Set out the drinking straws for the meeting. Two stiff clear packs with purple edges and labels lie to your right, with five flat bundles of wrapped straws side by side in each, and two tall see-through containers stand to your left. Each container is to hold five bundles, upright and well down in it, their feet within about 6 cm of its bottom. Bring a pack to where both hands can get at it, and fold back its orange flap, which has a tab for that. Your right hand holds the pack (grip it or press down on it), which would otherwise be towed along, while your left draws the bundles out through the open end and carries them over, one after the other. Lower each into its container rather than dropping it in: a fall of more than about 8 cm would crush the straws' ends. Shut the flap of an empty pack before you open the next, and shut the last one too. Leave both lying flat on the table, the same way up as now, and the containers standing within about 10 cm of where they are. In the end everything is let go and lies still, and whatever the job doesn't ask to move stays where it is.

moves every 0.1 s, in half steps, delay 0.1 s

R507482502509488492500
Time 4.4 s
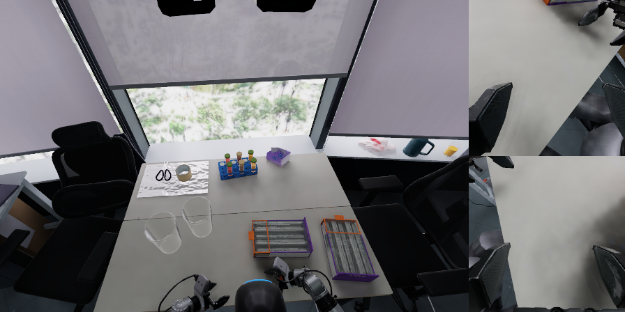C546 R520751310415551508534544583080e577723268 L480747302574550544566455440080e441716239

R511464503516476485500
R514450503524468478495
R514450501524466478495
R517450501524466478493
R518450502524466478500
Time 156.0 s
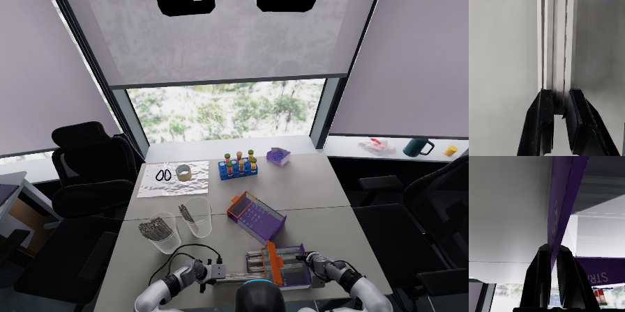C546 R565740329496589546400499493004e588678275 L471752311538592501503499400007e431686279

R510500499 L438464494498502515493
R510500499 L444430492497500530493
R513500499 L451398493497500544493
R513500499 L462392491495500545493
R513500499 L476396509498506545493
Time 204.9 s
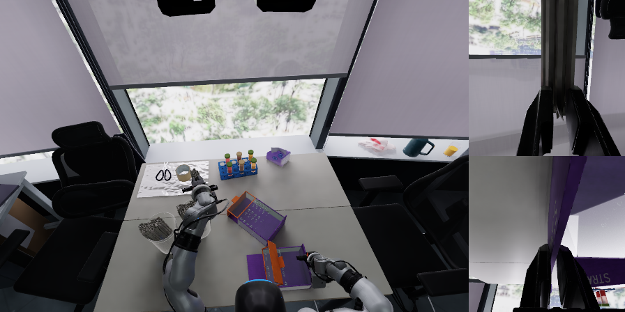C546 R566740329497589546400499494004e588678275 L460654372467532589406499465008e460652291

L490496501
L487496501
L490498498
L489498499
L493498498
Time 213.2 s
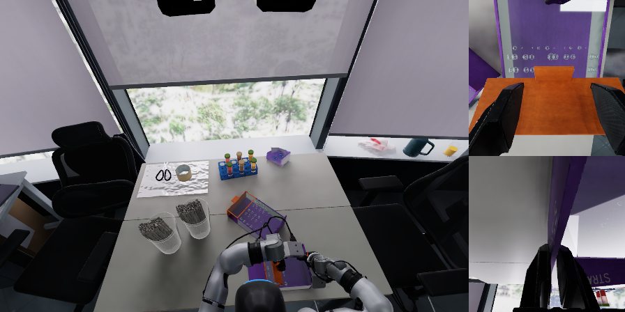C546 R566740329497589546400499494004e588678275 L537727320523597499504498400059e491679307

L512540513
L508526512503496500470
L504510510503498500470
L500500506503500500480
L500500503501500499490
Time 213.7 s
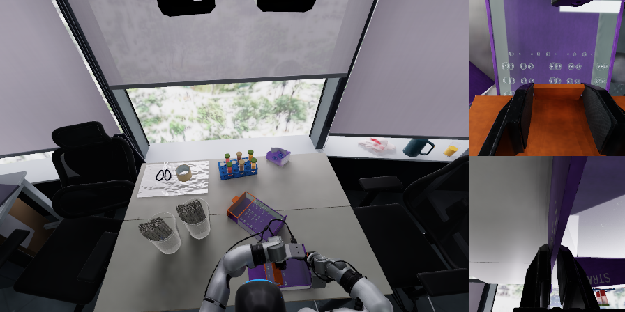C546 R566740329497589546400499494004e588678275 L539733321523597499506498400040e493684307

L500500503501500499490
L498500504503500500490
L479480503
L457460501501500499490
L434454498502500496490
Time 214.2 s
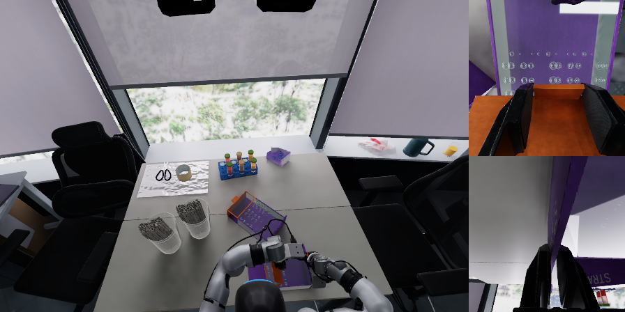C546 R566740329497589546400499495004e588678275 L538731321525597499504498400040e491683307

L421458496502498496490e411474516
L432472497e426476508
L427490494501496499490
L420504495501496499490
L420508495
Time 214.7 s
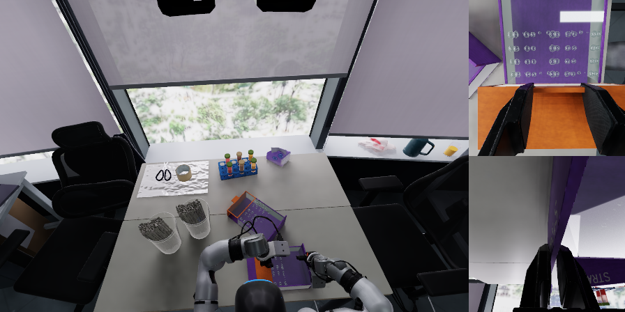C546 R566740329496589546400498495004e588678275 L526724321532595500503499400040e475680310

L420524495500496503490e420502486
L422540495499496501490e417504480
L431544492497498500490
L442556493
L449562495498500504490
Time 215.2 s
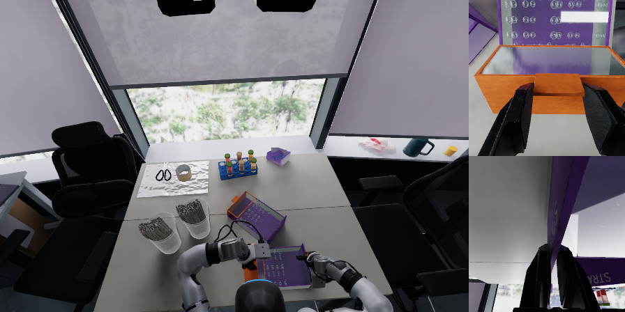C546 R566740329497589546400499495005e588678275 L511729320535594501505499400040e458682307

L463556495
L480546496
L490540498
L493536498
L497528500
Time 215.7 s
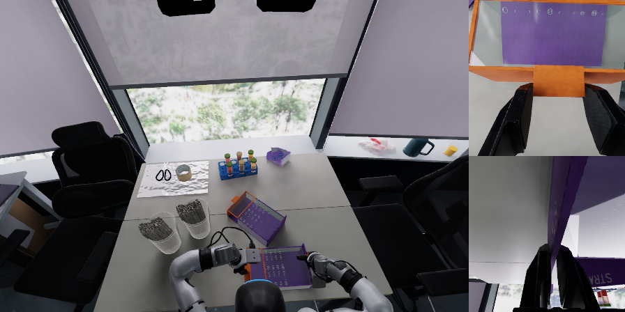C546 R567740329497589546400500495004e588678275 L503740320533594500506498400040e452688305

L500522500
L503518500
L504518499
L506516500
L506516500
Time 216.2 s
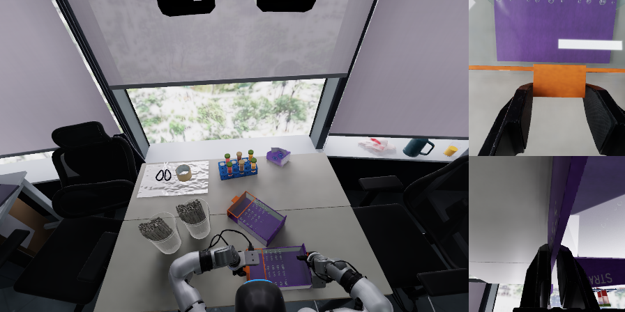C546 R567740329497589546400500495004e588678275 L502745320533595500506498400040e451690304

L507516499
L507510499
L507504499
L507500499
L507500499
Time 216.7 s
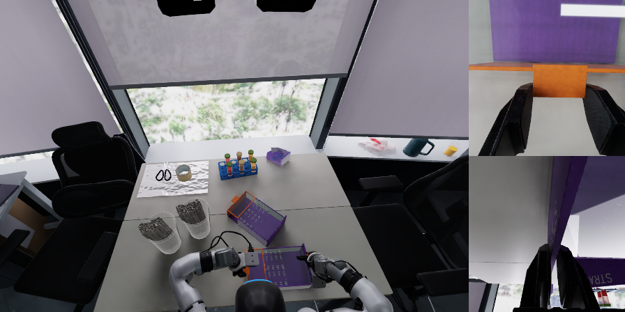C546 R567740329497589546400500495004e588678275 L502748320532595500506498400040e451692304

L507500499
L507498499
L507498499
L504498499
hold
hold
L503498500
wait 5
R497500500500500500527 L503500500500500497517
R497500500500500500526 L503498500500500497517
R492492510507500502519 L496500498499498501513
R488492511507498505500 L487504498497498506500
R490492512506498503500 L490504498
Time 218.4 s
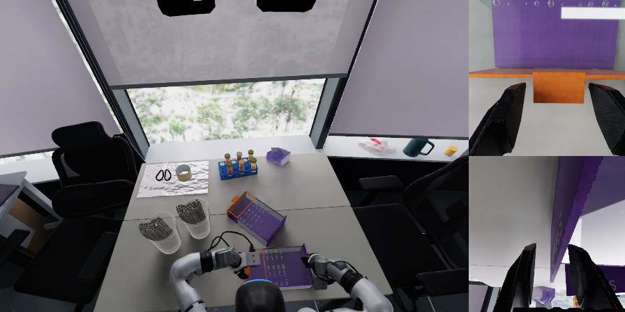C546 R568742328499590544400501496029e588678274 L504747320535594501505499400055e451692304

R497492511 L494502500
R498492510 L494502500
R500470503 L489478502
R500450500 L483454502
R500438492 L482436501
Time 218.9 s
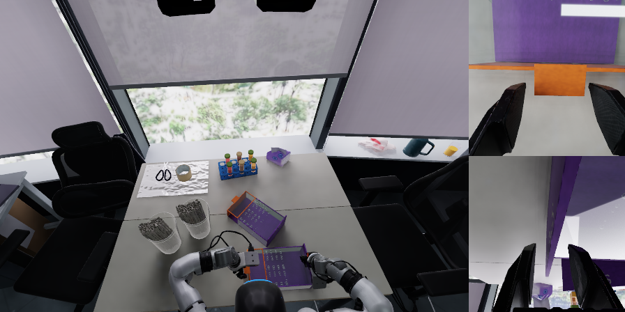C546 R567739329498589546400501495029e588678274 L502746320533594501506499400055e451690304

R496440487 L487434495
R498440486 L487434495499504499500
R499440487 L485434495
R500462492 L492456497
R500482494 L497480497
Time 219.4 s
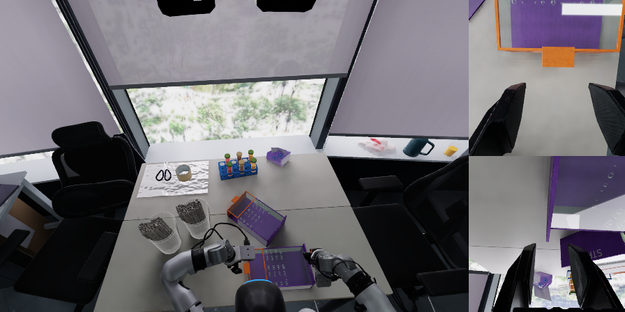C546 R567726327498589546400501494029e588675270 L498732321533594501505500400055e447682301

R500496497 L503496497
L504498499
hold
L503498500
hold
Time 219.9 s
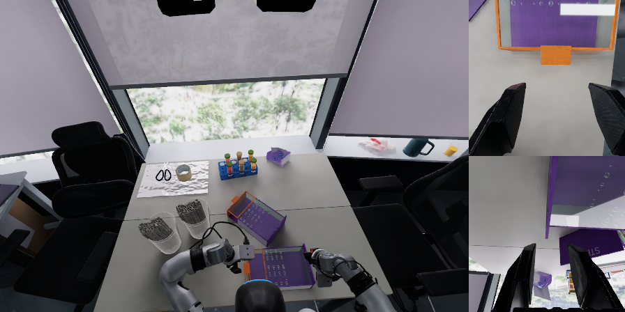C546 R567725326498589545400501494029e588675269 L498730320533594500505499400055e447680301

hold
hold
hold
hold
hold
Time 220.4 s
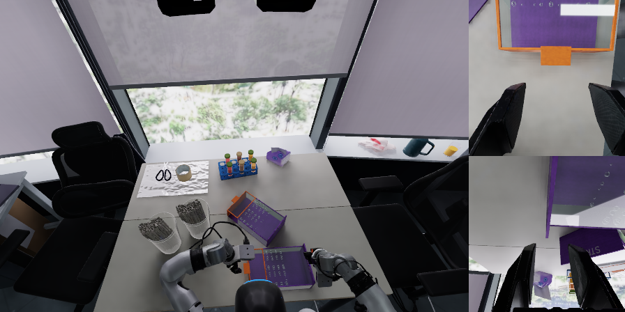C546 R567724326498589545400501494029e588675269 L498730320534594500504499400055e447680301

hold
hold
hold
hold
hold
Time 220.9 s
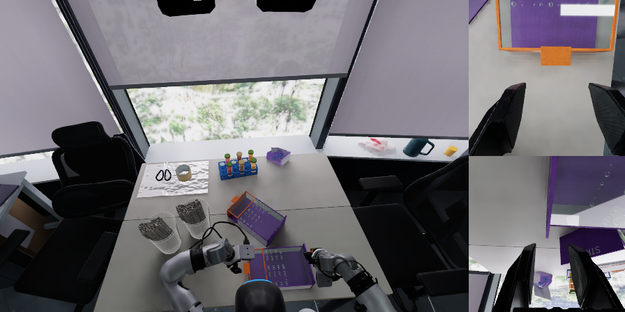C546 R567724327498589545400501495029e588675269 L498730320534594500504499400055e447680301

hold
hold
hold
hold
hold
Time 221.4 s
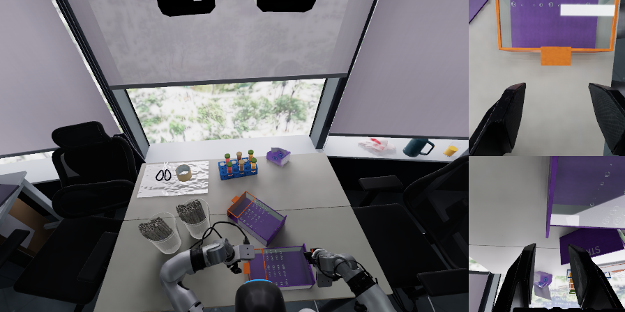C546 R567724327498589545400501495029e588675269 L498730320534594500504499400055e447680301

done
